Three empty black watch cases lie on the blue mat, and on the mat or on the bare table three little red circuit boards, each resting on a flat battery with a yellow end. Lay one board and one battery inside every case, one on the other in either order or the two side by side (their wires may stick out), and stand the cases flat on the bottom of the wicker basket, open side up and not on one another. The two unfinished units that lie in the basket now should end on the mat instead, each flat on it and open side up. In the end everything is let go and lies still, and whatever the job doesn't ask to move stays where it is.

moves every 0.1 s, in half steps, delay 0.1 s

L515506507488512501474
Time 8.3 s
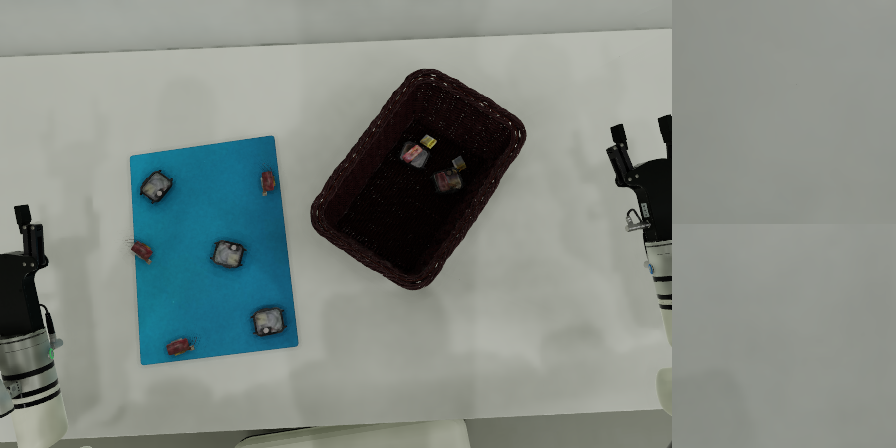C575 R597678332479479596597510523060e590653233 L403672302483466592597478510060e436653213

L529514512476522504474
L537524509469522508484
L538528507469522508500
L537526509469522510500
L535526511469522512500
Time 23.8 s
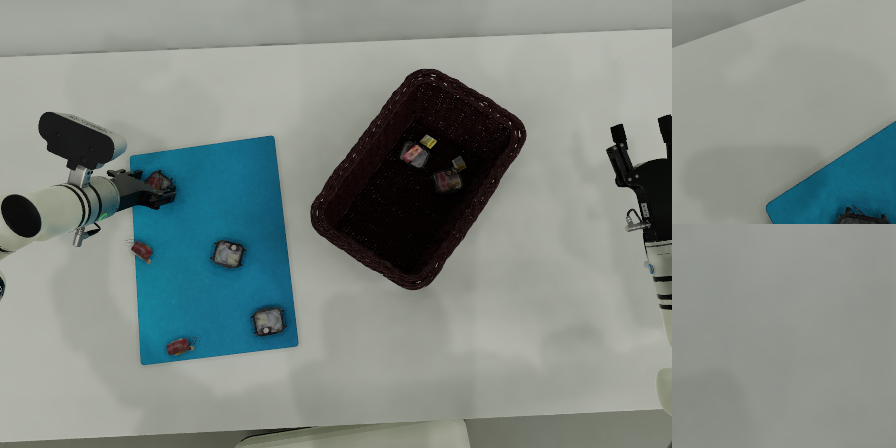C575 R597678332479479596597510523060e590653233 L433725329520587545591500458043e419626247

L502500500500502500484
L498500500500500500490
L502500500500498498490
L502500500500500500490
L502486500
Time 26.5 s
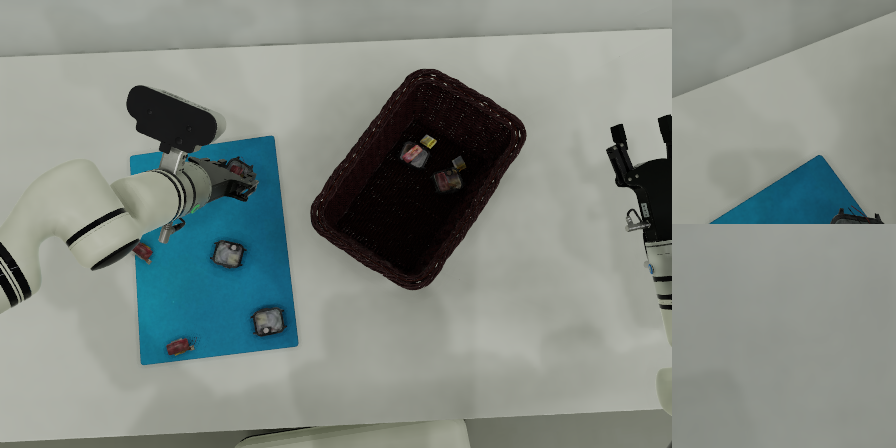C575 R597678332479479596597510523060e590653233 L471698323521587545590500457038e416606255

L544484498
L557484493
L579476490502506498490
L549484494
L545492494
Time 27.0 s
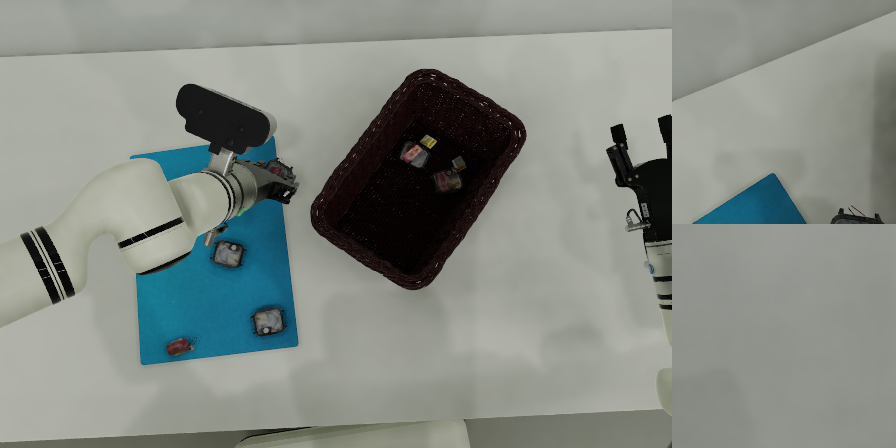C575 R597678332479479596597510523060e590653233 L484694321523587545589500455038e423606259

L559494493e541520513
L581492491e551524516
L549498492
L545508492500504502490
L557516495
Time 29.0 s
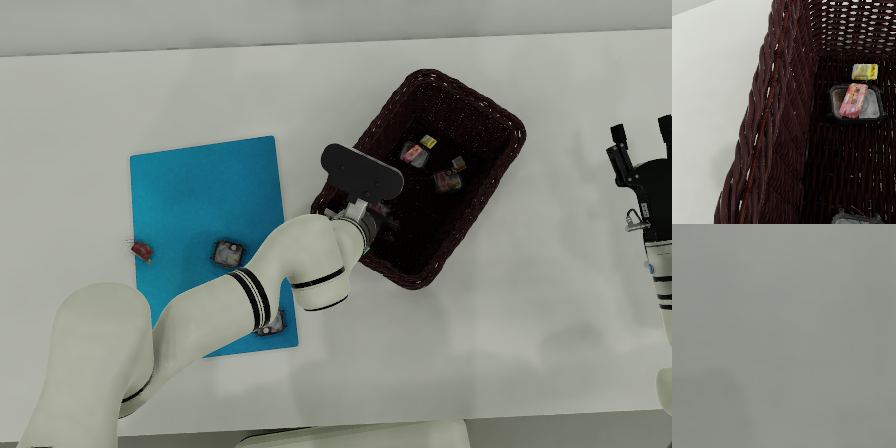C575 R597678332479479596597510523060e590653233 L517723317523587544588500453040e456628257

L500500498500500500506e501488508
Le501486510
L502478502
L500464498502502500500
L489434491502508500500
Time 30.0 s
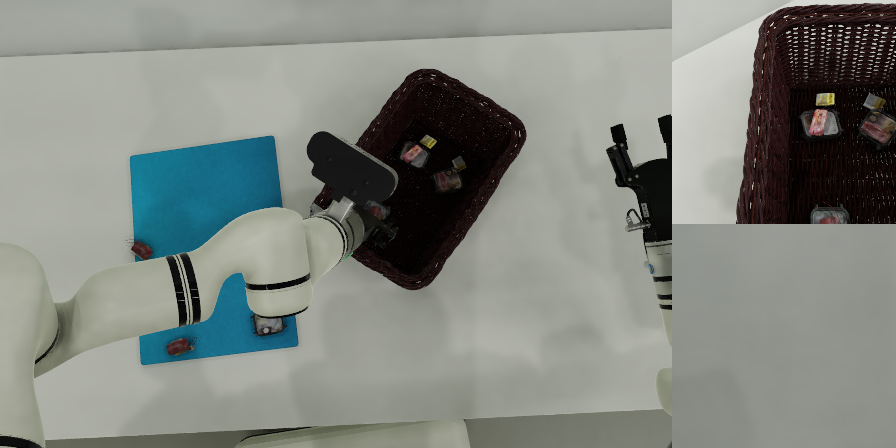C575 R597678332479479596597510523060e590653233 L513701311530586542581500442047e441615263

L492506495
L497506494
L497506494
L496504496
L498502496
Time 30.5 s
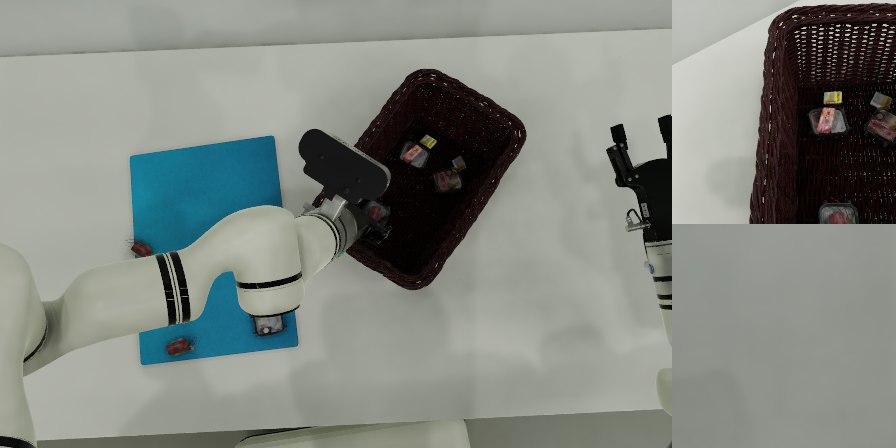C575 R597678332479479596597510523060e590653233 L512702310529587541582500443047e439614263

hold
hold
hold
hold
L487488489500504500487
L474474480500506500487
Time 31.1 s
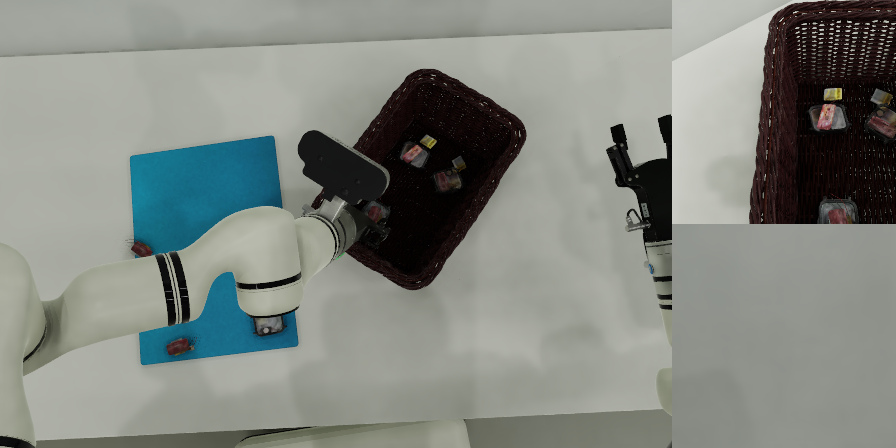C575 R597678332479479596597510523060e590653233 L512701309530586540581500441043e437613263

L452474474500508502492
L438478469500508502500
L433482466500508502500
L455490482e452498478
L455492482500506500500e450500474
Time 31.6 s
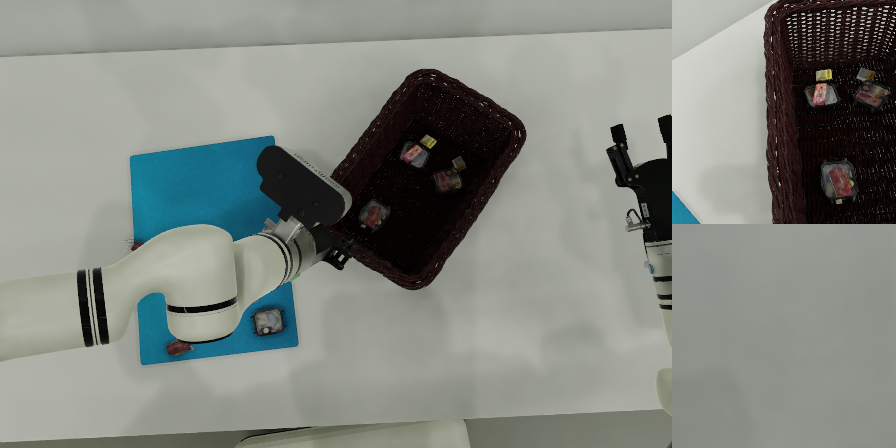C575 R597678332479479596597510523060e590653233 L500695302532587538576501435035e423607259

L446492470498510498500
L431492466498510500500
L451494480
L453500480500506500500
L446504470500512500500
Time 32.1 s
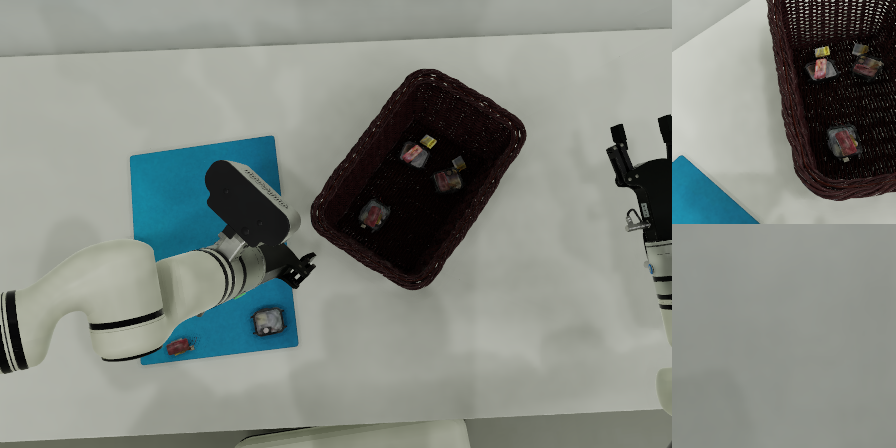C575 R597678332479479596597510523060e590653233 L489693295537586535569500427035e411604252

L429508464498512502500e442486445
L454504478500506500500e463496461
L456512478498504498500
L448516470500514500500
L432520468500512500500
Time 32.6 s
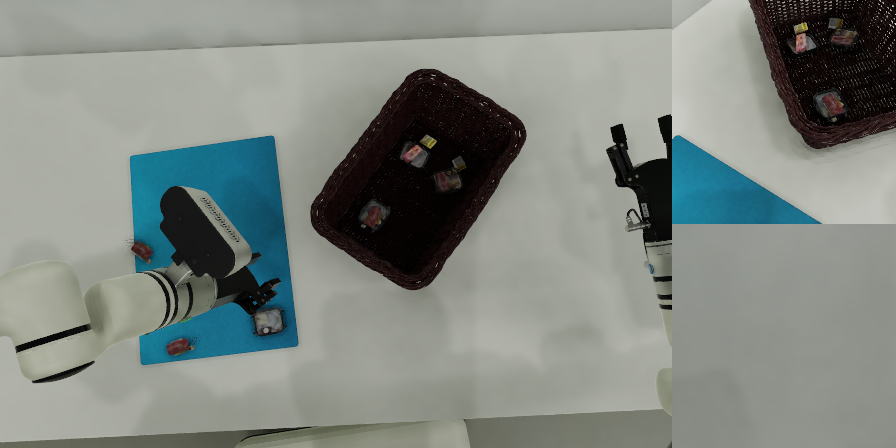C575 R597678332479479596597510523060e590653233 L476696287540587530559501420035e402600243

L457512482e475496466
L469510489498500500500e482508470
L473514482498504500500
L466518479498504500500
L467516483500506500500
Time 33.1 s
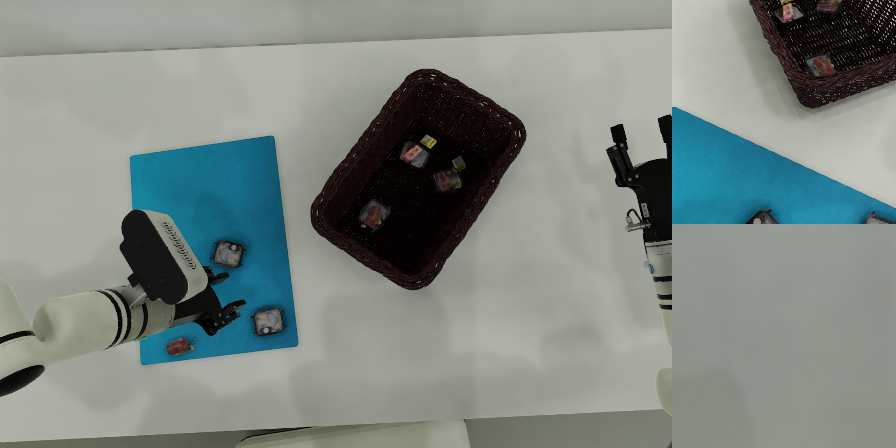C575 R597678332479479596597510523060e590653233 L467699282542587527553501415035e397598236

L473512488
L479508492498502500500e488516473
L483506493e486522471
L481512484496500498500
L472520478498506500500
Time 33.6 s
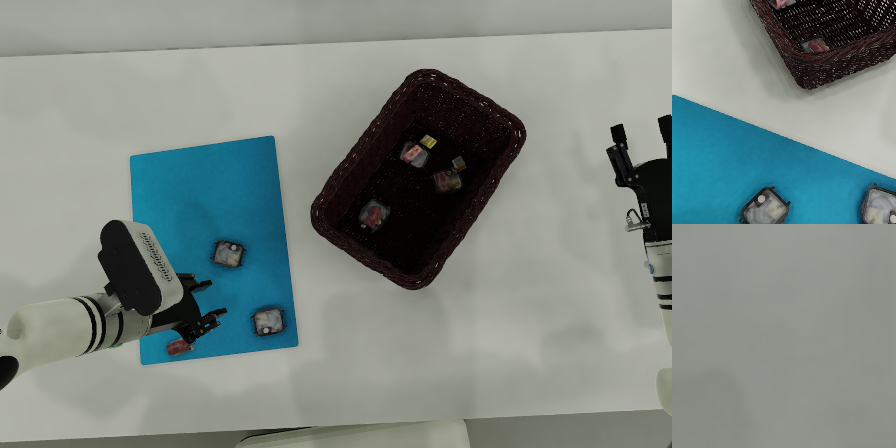C575 R597678332479479596597510523060e590653233 L462701279543587525549501413035e394598231

L460524479498506500500
L454528472498506500500
L454528470498506500500
L451534466496508500500
L447538464496508498500
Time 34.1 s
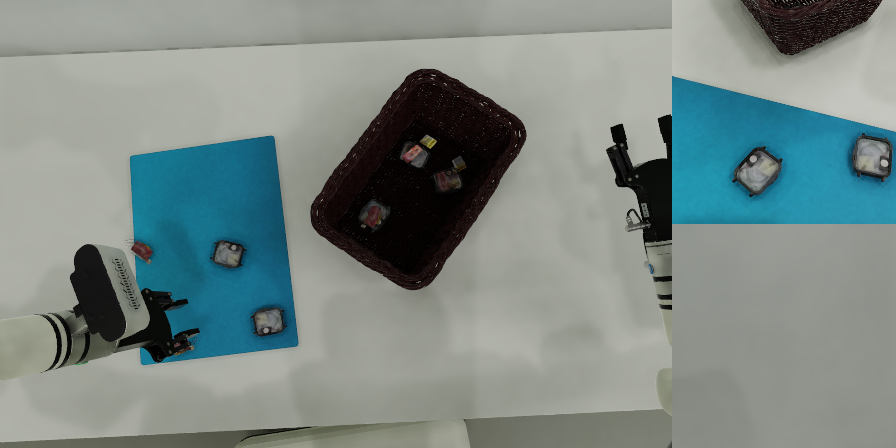C575 R597678332479479596597510523060e590653233 L450707274545587521539503408035e392603223

L451538462496506498500
L468528469494502498500
L476522478496502498500
L477520482500504498500
L478522480498504500500
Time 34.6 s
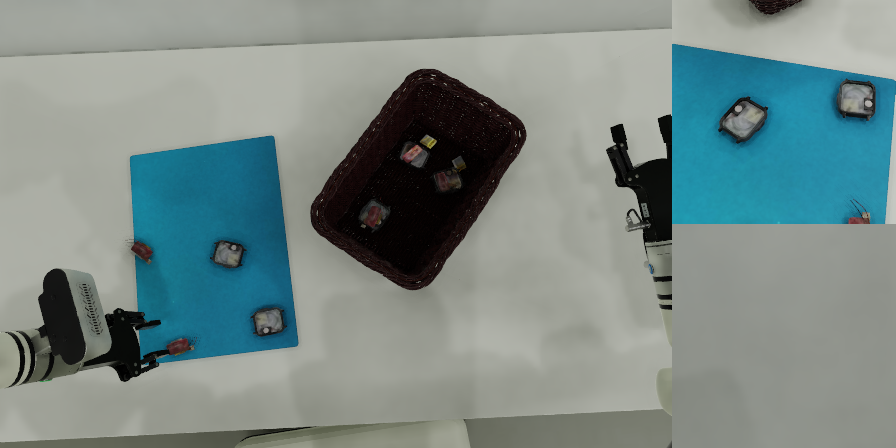C575 R597678332479479596597510523060e590653233 L440714268546587518534501406035e391609215

L483516483
L487512489
L487512489498502498500
L489510491
L493508491
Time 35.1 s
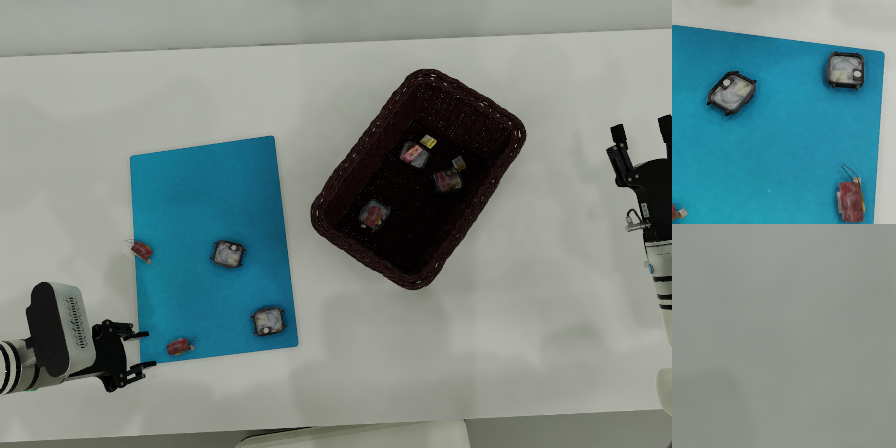C575 R597678332479479596597510523060e590653233 L436717265547587516532500405035e392612213

L493508489500502500500
L491508491
L495506494
L498504496
hold
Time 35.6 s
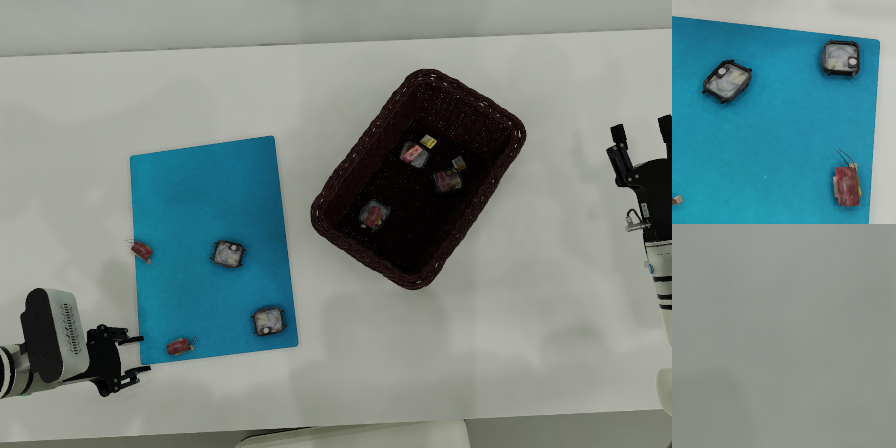C575 R597678332479479596597510523060e590653233 L435719264547587516531501405035e392613212

hold
hold
L506502500
L512504503
L512504503
L512502505
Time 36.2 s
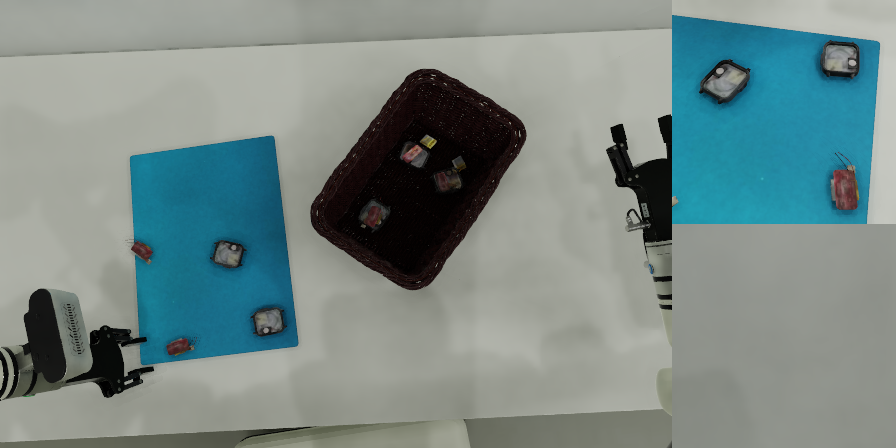C575 R597678332479479596597510523060e590653233 L436720264547587515531500405035e392613213

L512504505
L512504505
L512504505
L512504505500498500500
L512504505
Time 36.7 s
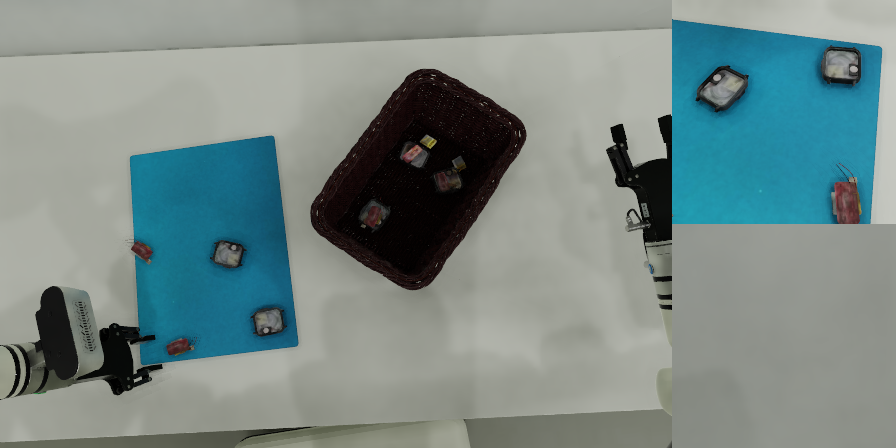C575 R597678332479479596597510523060e590653233 L439720265547587516532499405035e393614214

L512504505
L514504505
L512504505
L512504505
L512504505
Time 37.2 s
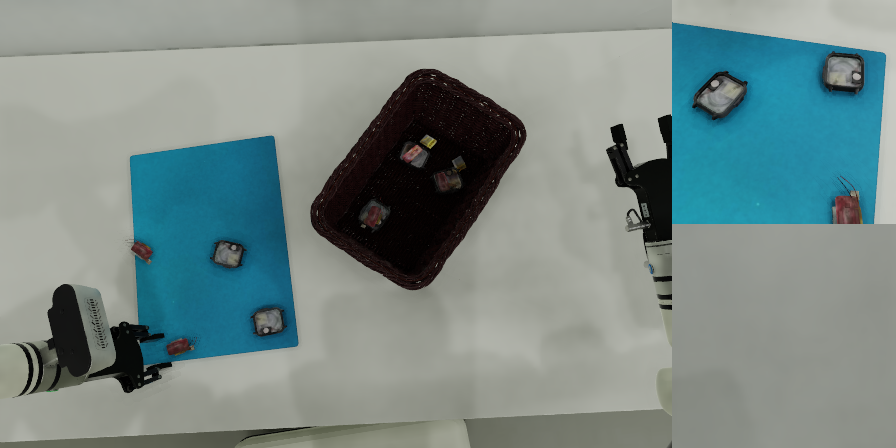C575 R597678332479479596597510523060e590653233 L441722265547587516533499406035e393615215

L512504505502500500500
L512504505
L512506505
L510506505500500500500
L510506505
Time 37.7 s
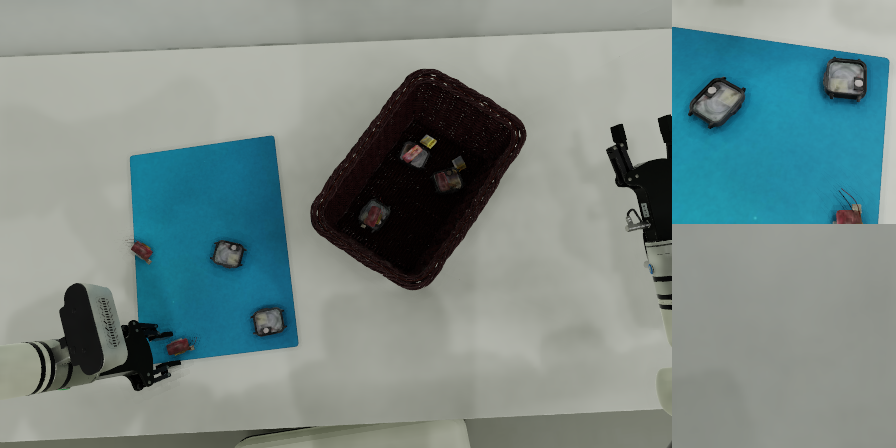C575 R597678332479479596597510523060e590653233 L444723266547587516533500406035e394616216

L510508505
L510506505
L508506505
L508510505
L506510504
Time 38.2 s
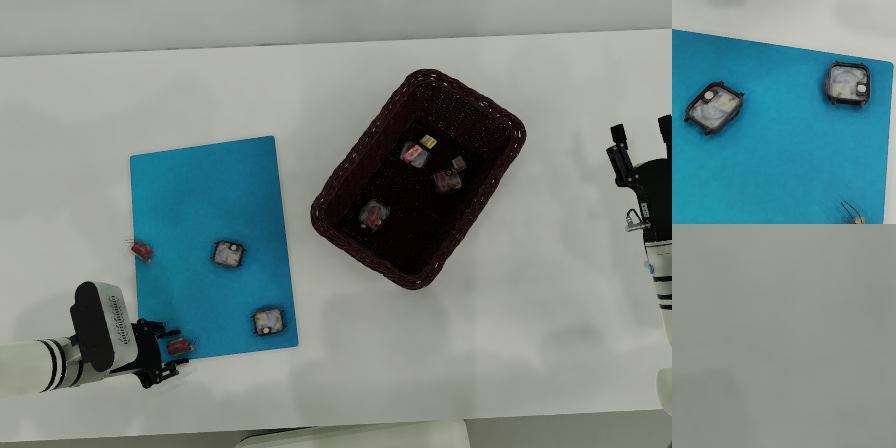C575 R597678332479479596597510523060e590653233 L446725267547587516534500406035e395618217

L504506502
L500506502
L500508502
L500508500
L500500500
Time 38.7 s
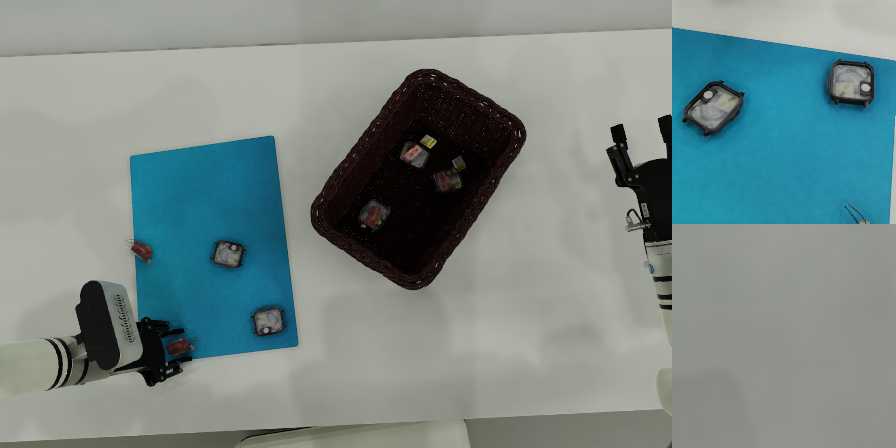C575 R597678332479479596597510523060e590653233 L447726268547586517534500406034e395619218

L500500500
hold
hold
L500500500500500500477
L500500500500500500477
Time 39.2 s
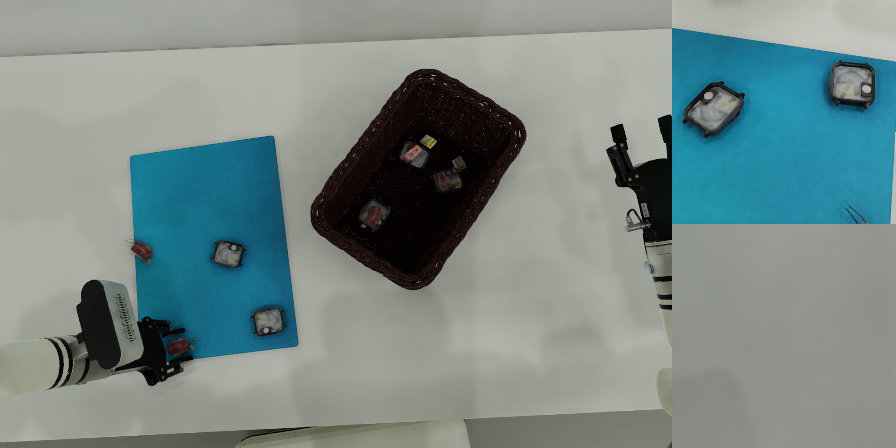C575 R597678332479479596597510523060e590653233 L447726267547586517534500406026e395619218

L500500500500500500486
L500500500500500500493
L500500500500500500492
L500500500500500500492
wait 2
L500502500
hold
L500490500
L500480500
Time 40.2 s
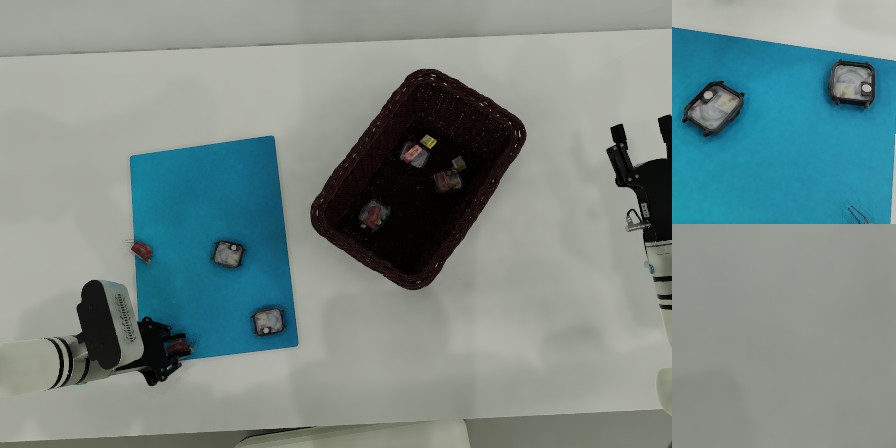C575 R597678332479479596597510523060e590653233 L448725267548586516534499406019e395618218

L498472502
L496468502
L496480504
L496494504
hold
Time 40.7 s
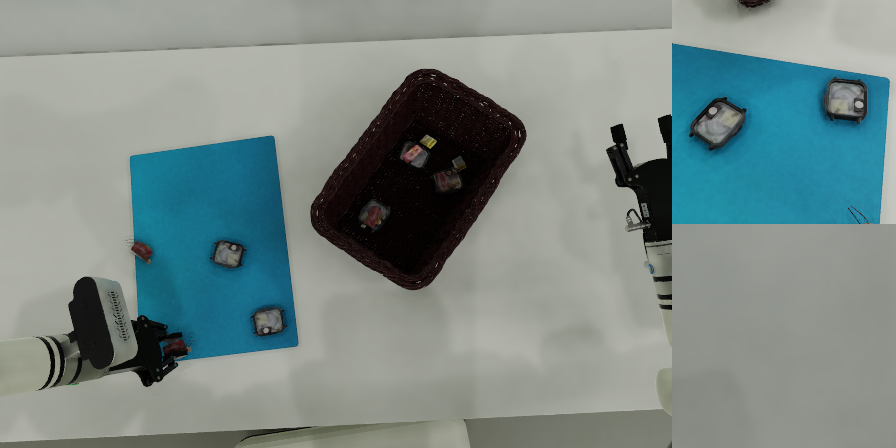C575 R597678332479479596597510523060e590653233 L447720267548586516534499406019e394614218

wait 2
L514498505
L529498510500502500490
L551496516502508500490
L561496519502508500490
L557496519502508498490
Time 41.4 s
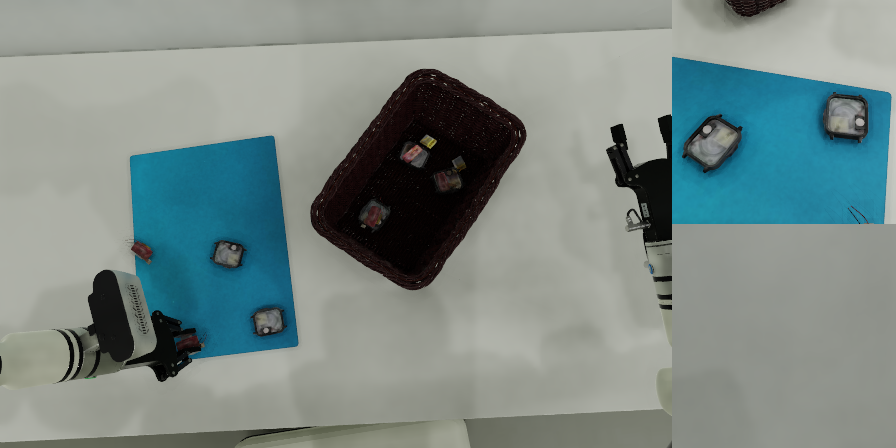C575 R597678332479479596597510523060e590653233 L455720269547587515532499405019e395614223

L545496518502508498490
L535498511
L529498510
L525498508502504500490
L522498506
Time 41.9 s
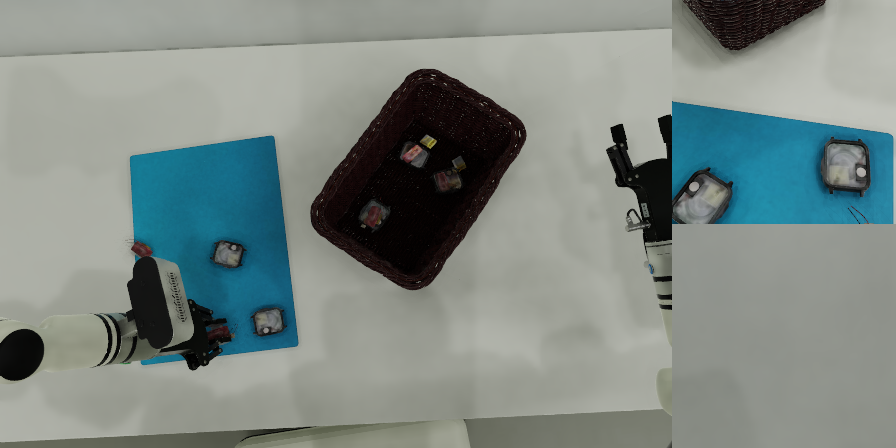C575 R597678332479479596597510523060e590653233 L464719272548586514528500404019e398615230

L518500503
L518500503
L518498505500504500490
L518498505
L512500503
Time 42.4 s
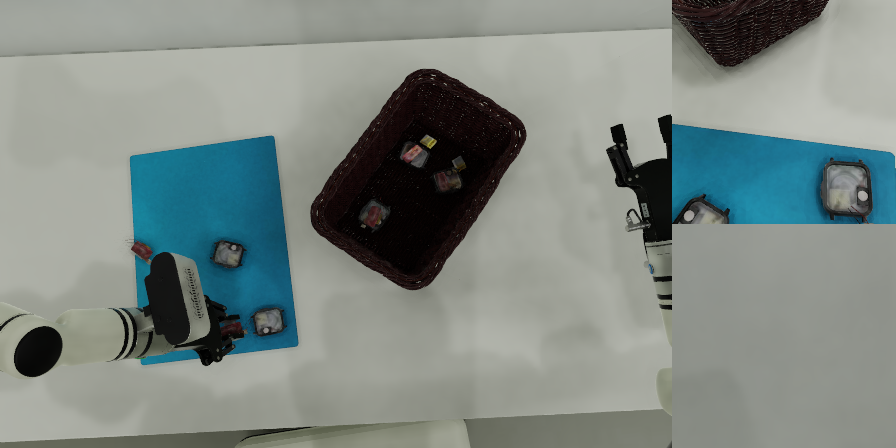C575 R597678332479479596597510523060e590653233 L468719274548586513526500404019e399615233

L504500500
Le500508494
Le501508492
L500502496
L500504494
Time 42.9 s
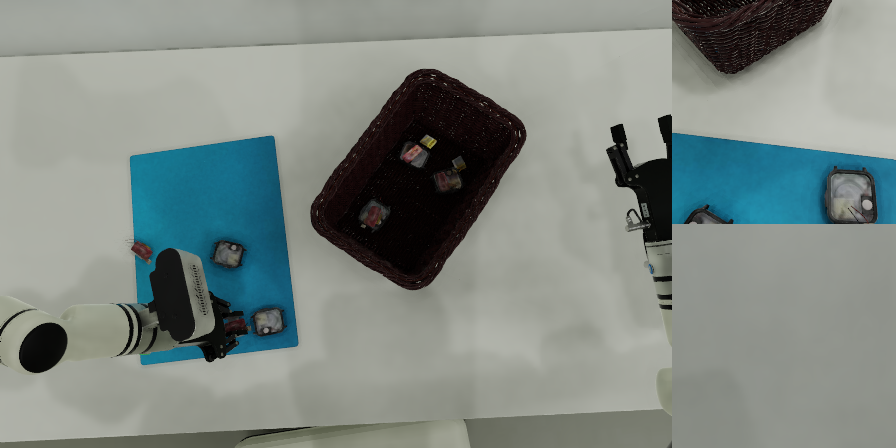C575 R597678332479479596597510523060e590653233 L468719274548587513526501403019e400616233

hold
hold
hold
hold
hold
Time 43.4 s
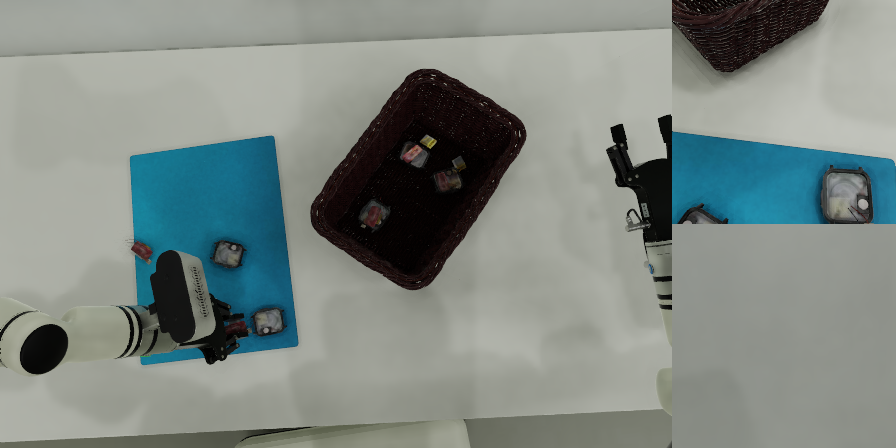C575 R597678332479479596597510523060e590653233 L469719274548586513526500403019e401616234

hold
L516502505
L531504511500502500490
L541506513502506500490
L543508514502506500490
L535508511
L527508510
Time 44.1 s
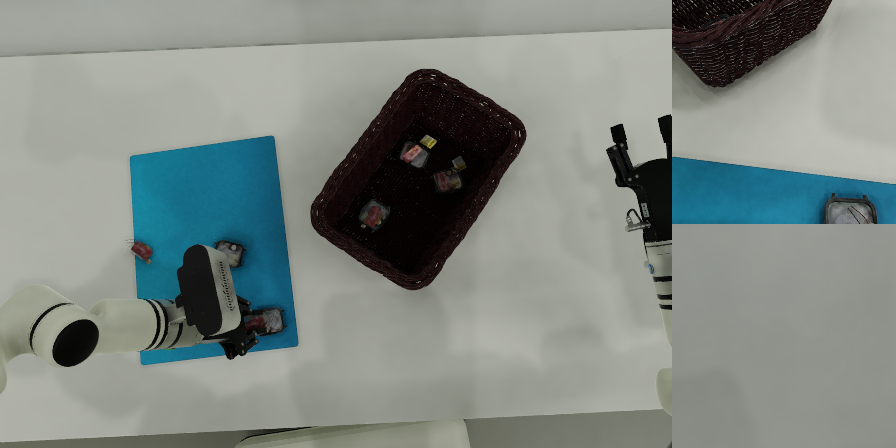C575 R597678332479479596597510523060e590653233 L477721276548587512524500403019e404619238

L516510505e512520501
L512508503e508518497
L506508498
L502508498
L502504500500502500514
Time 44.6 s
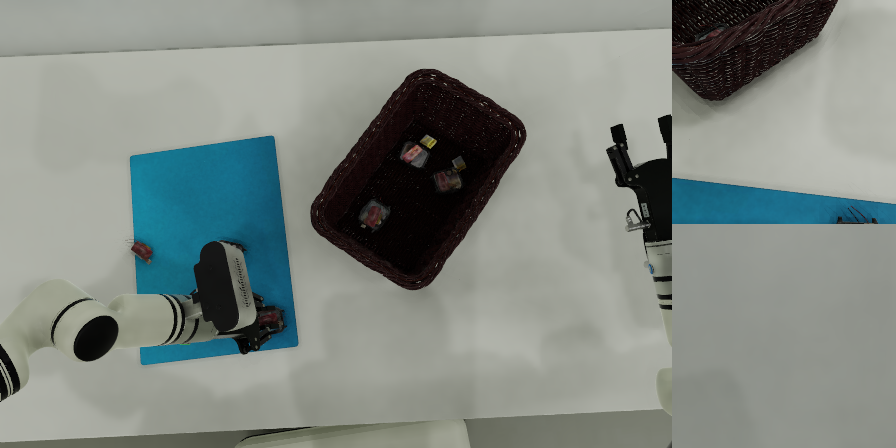C575 R597678332479479596597510523060e590653233 L479723277548587512524501403019e407622239

L502500498500502500509
L502498498500500500506
hold
L500488500
L500478502
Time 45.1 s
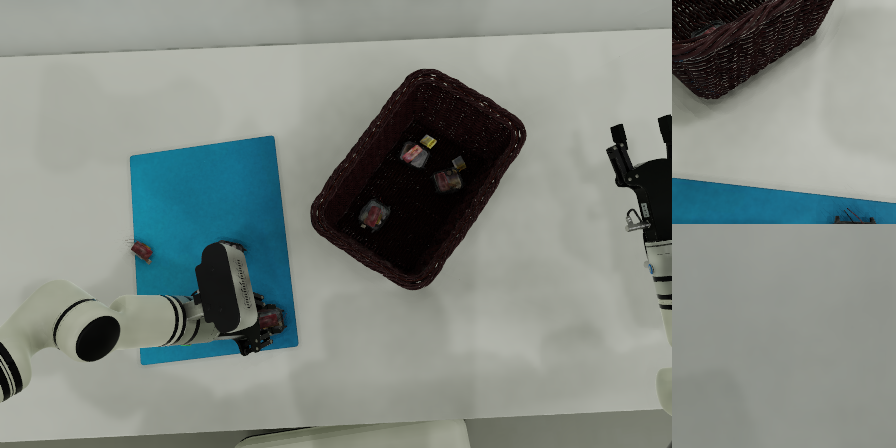C575 R597678332479479596597510523060e590653233 L479723276549587512523500403028e407621239

L498470502
L498466502
L498478504
L498494504e498502496
Le500506494
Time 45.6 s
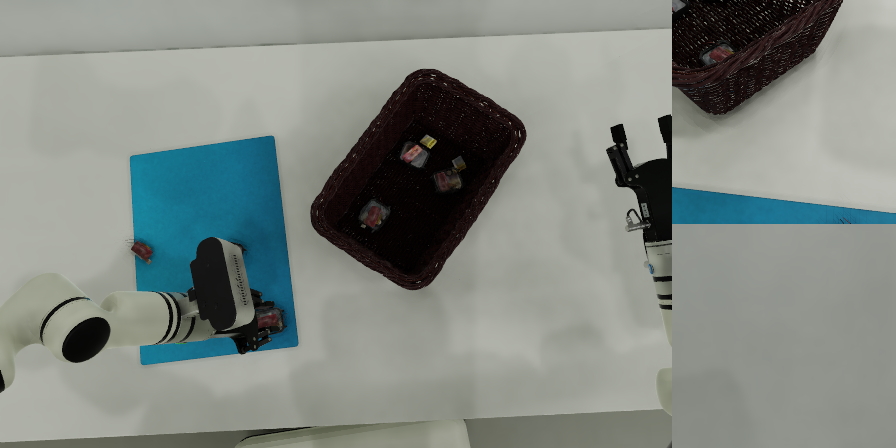C575 R597678332479479596597510523060e590653233 L479717277548587512523501403028e405618239

hold
hold
hold
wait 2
R486498505490490495492 L482490501498492500500
R471496510479480490492 L464482503498484502500
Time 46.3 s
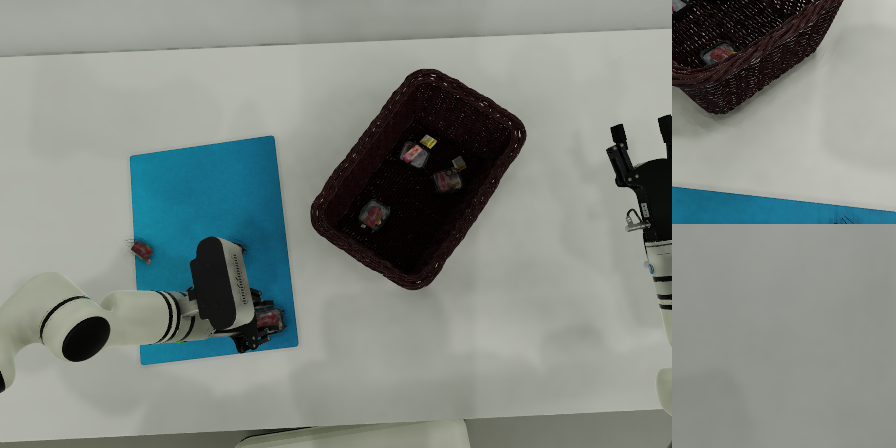C575 R595678333476482595596511526057e590653231 L478717277548587512525500403028e404617238

R469498508475478484495 L441474507500474506500
R469502506477478482500 L433470509499468508500
R484502503487488487500 L454482504500482506500
R484500503487488487500 L457484505500482506500
R472504504479480486500 L450476504498470506500
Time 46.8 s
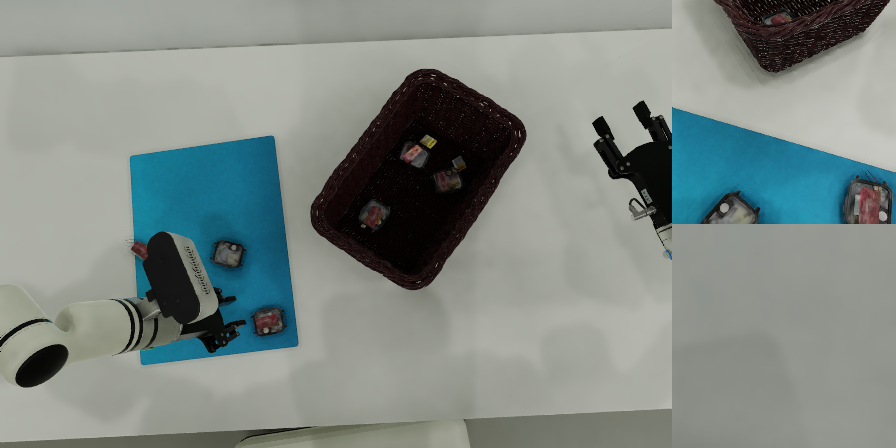C575 R588678335460502591591508540053e592653223 L467711278541589520546499411028e397610232

R469500506477476482500 L437474505499466508500e476486456
R471504506478476480500e560472503 L437476505497466508500e477490456
R472504504480476478500e561468511 L440478499495466508500
R474504502480476478500 L442478501496466506500
R470504502480476478500 L444478501496468506500
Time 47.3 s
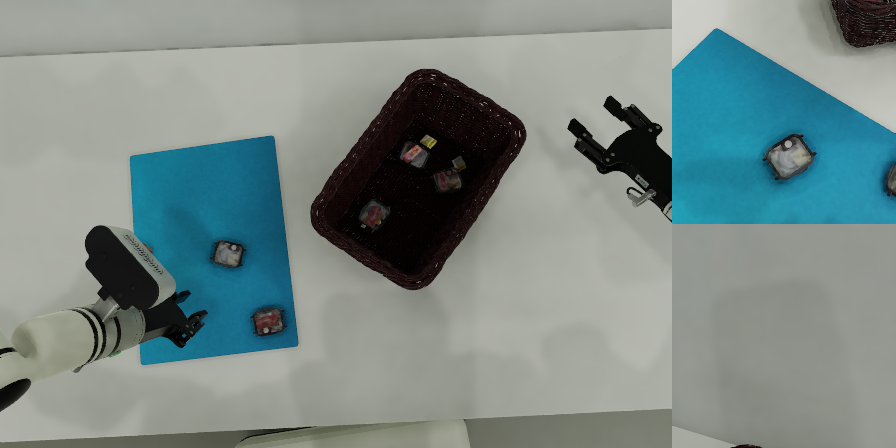C575 R580679335444528578582505558053e604646225 L452704279528591529572500431028e393606224

R468504501482476478500 L446478502496468506500
R468506499482474476500 L450478502496472506500
R470508500482474476500 L452480502494472505500
R470506500484474477500 L456480502494472503500e495494486
R470508498484476477500 L460480501496476504500e495496484
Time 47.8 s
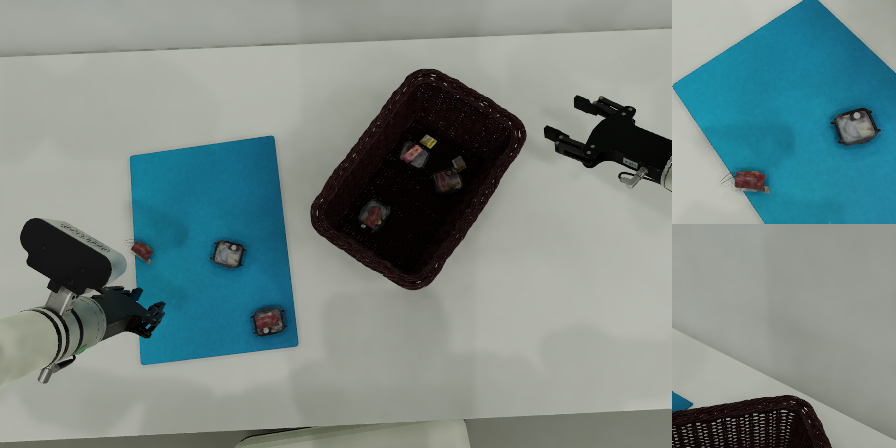C575 R572681335436552557568502574053e613637236 L439698281516594531588500453028e391602220

R472510496484476475500 L460486495496476502500
R472512496486474475500 L462486497494478502500
R472512496486474475500 L464484501496478502500
R472512494486476475500 L466482503496480502500
R472512494488476475500 L468482501496484502500
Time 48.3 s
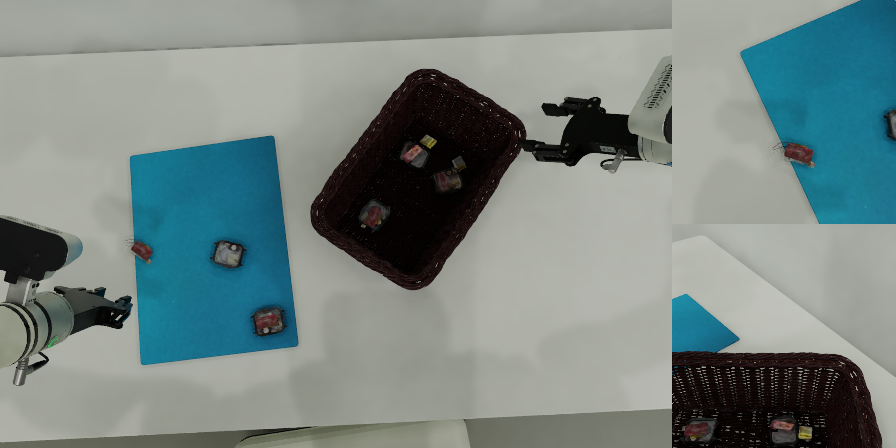C575 R565685333440572534550501586053e613627251 L430695280509595529596499472028e390599218

R473514492488476475500 L468484503496482502500
R472518494492484479500 L471484506498484502500
R472524496495492484500 L474486504498486502500
R472532494497500490500 L474486502498488500500
R470534496501504492500 L476486502498490500500
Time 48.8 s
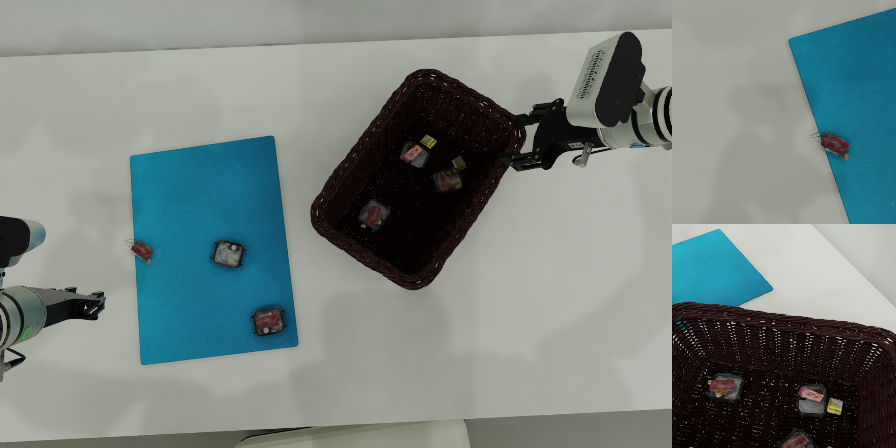C575 R558691331450583523541500591053e609624260 L423691280504596527599500486028e389596217

R474534496501506492500 L476488502498490502500e498498494
R478536494498506494500 L476488502498490502500e498500494
R480532496498506494500 L478490500498488500500
R480532496499508492500 L476490498498488500500
R480530500501506492500 L484494499498494500500
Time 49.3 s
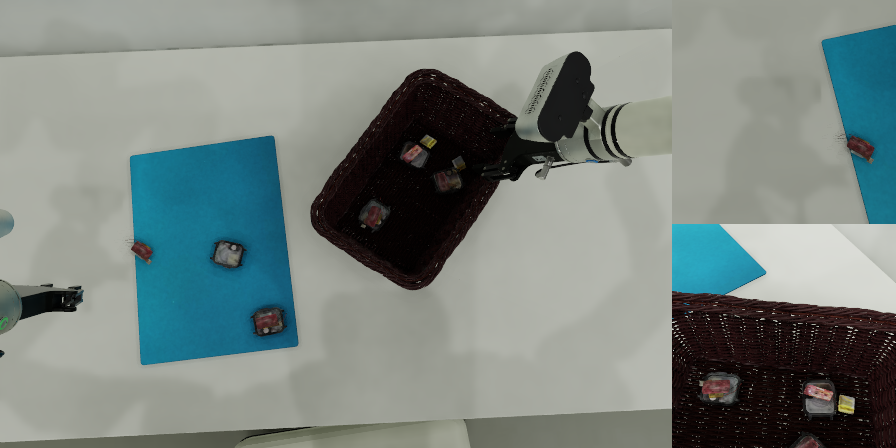C575 R553699330457587525548498588053e605628260 L417688281501596527600500495028e389594216

R480530500500506494500 L494498500
R482528503498506494500
R484526503498504494500
R486522505
R488524503500504496500
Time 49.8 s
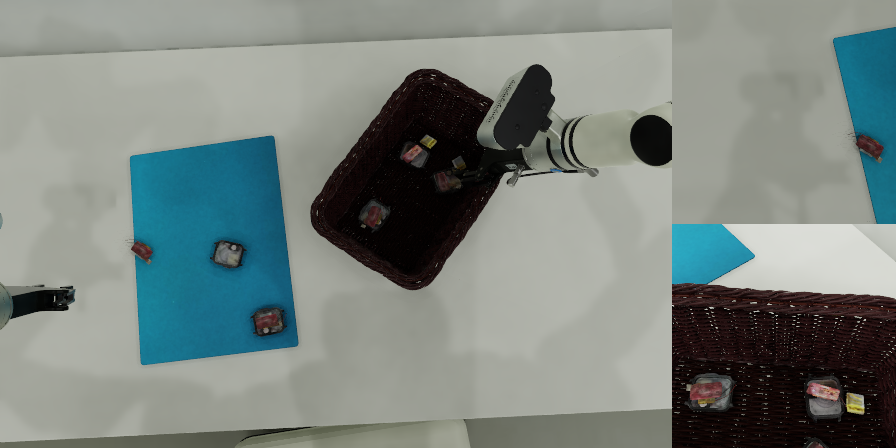C575 R548706331462589526552496586053e601630261 L416688281501597526600500496028e389594216

R490522503498506496500
R490518503
R494514505500502498500
R496508502
R496508502500502498500
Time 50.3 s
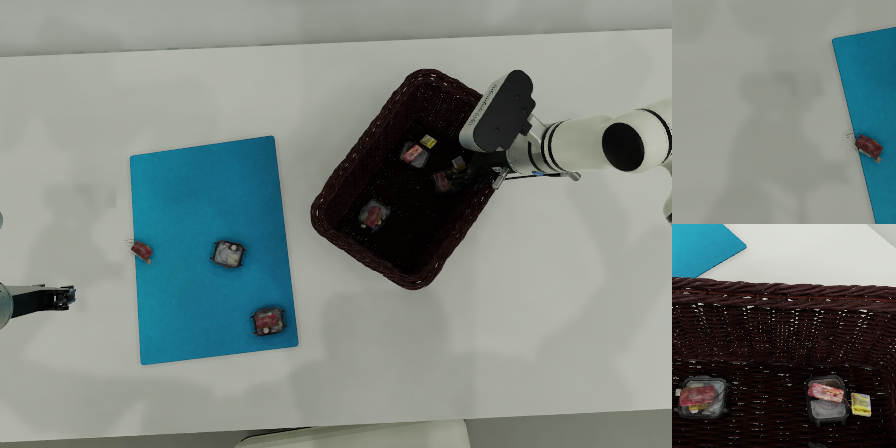C575 R547711331465590527554496584053e598632262 L416688281501597526600500496028e389594216

R496512504
R492514501500502498500
R494512502
R496506502
hold
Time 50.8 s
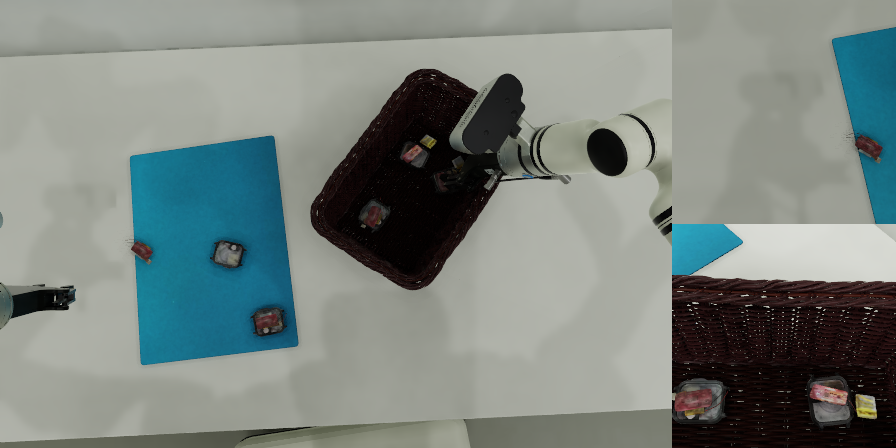C575 R546713332467590528556495583053e596633263 L416688281501597526600500496028e389594216

hold
hold
R483502509
R468504517504500504500
R448508526507500511500
R441514531509500515500
